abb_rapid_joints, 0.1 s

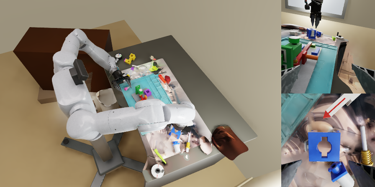R joints 29 -63 -77 -80 110 39 23, 461 -287 87, 1 0 -100, 58 -81 1, 73. L joints 19 -23 37 -85 -80 -40 -56, 308 153 88, 10 -98 -19, -97 -14 18, 82. Camera 68 -577 1118, 26 51 -82, 89 -45 0
T_ROB_R: MoveAbsJ [28.9,-63.4,-76.9,-79.8,110.2,38.9,23.0], vmax, fine, tool0;
T_ROB_R: g_MoveTo 73.1;
T_ROB_L: MoveAbsJ [18.7,-23.0,36.5,-85.2,-79.5,-39.8,-55.8], vmax, fine, tool0;
T_ROB_L: g_MoveTo 81.7;

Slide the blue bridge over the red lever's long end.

T_ROB_R: MoveAbsJ [24.7,-63.8,-76.2,-77.8,110.9,37.2,21.6], vmax, fine, tool0;
T_ROB_R: g_MoveTo 74.4;
T_ROB_L: g_MoveTo 82.6;
